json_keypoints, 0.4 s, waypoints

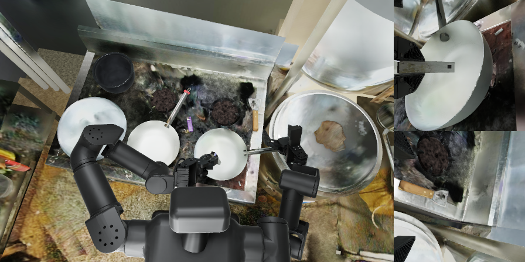R 485 -325 178, 79 23 -56, 27 -96 -1, 108. L 329 -55 152, 51 -47 -72, 27 88 -39, 20. Camera 42 0 1327, 33 2 -95, 7 -100 0
{"right": {"points": [389.6, -352.0, 245.3, 467.7, -263.3, 178.1, 502.1, -386.6, 177.1]}, "left": {"points": [267.8, 0.8, 239.2, 334.0, -37.9, 144.9, 323.5, -72.9, 160.1]}}

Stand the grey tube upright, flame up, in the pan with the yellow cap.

{"left": {"points": [278.7, -22.9, 210.9, 352.0, -61.5, 122.9, 339.0, -85.9, 127.3]}}
